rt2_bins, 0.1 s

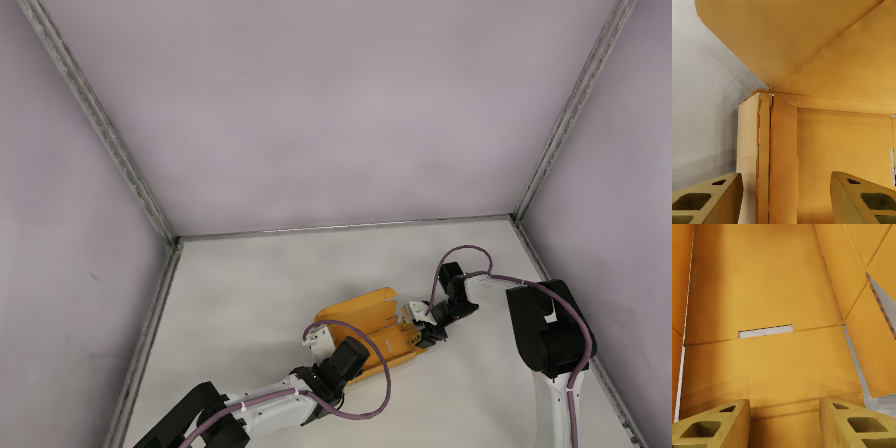R 355 -123 14, -13 76 -63, 99 16 0, 32. L 295 54 47, 63 -17 -75, 27 -87 42, 41. Camera -41 63 884, 68 -2 -73, -7 -100 -3

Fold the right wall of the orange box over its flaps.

0 128 128 128 128 128 129 168 129 128 128 142 132 129 146
